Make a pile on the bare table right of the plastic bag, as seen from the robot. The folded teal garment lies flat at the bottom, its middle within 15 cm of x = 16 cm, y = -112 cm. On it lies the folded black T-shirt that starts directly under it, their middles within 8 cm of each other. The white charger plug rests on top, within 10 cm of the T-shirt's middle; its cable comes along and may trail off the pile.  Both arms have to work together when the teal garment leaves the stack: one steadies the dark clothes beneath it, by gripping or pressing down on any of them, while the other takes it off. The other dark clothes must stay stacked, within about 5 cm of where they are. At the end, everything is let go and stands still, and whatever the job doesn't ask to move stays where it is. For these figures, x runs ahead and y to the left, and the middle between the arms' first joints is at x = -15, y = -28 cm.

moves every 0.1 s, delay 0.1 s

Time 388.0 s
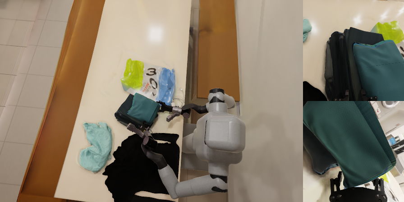C573 R510854344405518527503421562071e638798333 L478838302472576559555463575032e536792194

L502503500
L502503500
L502503500
L502503500
L502503500
L502503500
L502503500
L502503499
L502503499
R501495500 L502503500
R502490499500500501500 L502504500
R511491495 L502504500
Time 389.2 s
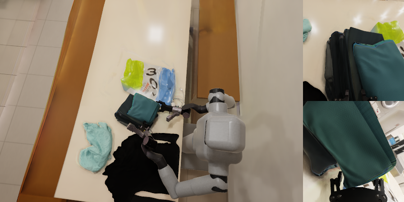C573 R509852344405517527504421562071e638797333 L478838302472576559555463575032e536792194

R519493491501500501500 L502504499
R523492487503500500500 L502503499
R524490486504500500500 L502503500
R519488487508499499500 L502503500
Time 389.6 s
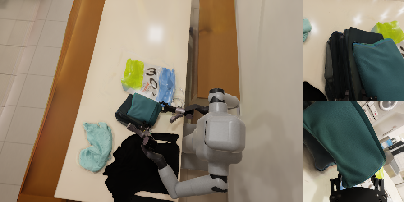C573 R516848340405515528505419559071e643793332 L478838302472576559556463575032e536792194

R514489489512498497500 L502503500
R511488490515498496500 L502503499
R511487490516497496500 L502503499
R510486489516497496500e508490508 L502503500
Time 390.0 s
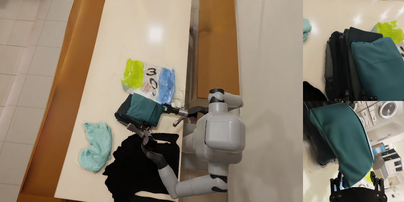C573 R521842336405513528500409542071e648789332 L478838302472576559555463575032e536792194

R510486490516498496500 L502503500
R509484489515498496500 L502503500
R508485490513498496500 L502503499
R506489493508498498500 L502503499
